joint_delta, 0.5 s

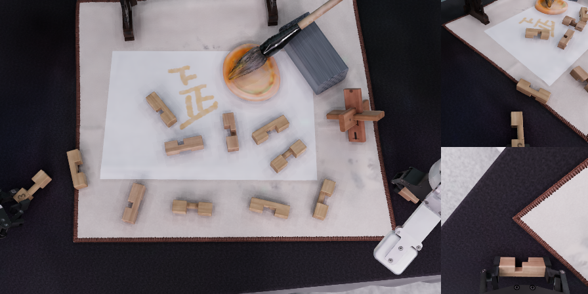R joints 55 68 -82 -109 -24 -3 69, 319 -302 15, 2 -2 -100, 68 73 0, 61. L joints -13 88 59 -100 -58 0 -19, 340 334 18, 47 -48 -74, -70 -72 2, 17. Camera 143 -5 860, 31 1 -95, -3 -100 -2

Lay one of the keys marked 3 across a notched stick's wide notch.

R585524502473632510521459 L471564471394551535525483
